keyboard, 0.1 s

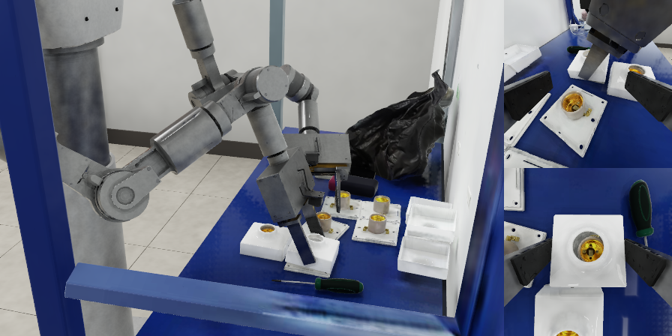R 114 571 916, 37 91 -19, -30 -8 -95, 86. L 123 537 1017, -3 45 -89, -100 1 4, 93. Camera 604, 0 41 91, 100 0 0

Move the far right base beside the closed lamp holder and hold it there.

R> a1 s2 x16
